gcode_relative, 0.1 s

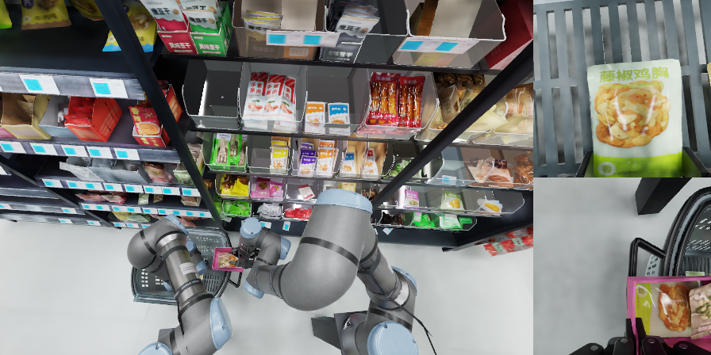R 322 98 550, -16 15 -98, 13 98 13, 5. L 386 429 61, -19 2 -98, 21 98 -2, 75. Camera 114 27 1622, 51 -5 -86, -7 -100 1

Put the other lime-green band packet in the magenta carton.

T1 G91 G1 X0.0 Y0.0 Z0.0 A0.0 B0.0 C0.0 S0.0
T2 G91 G1 X-0.4 Y0.0 Z4.9 A0.0 B0.0 C0.0 S74.4
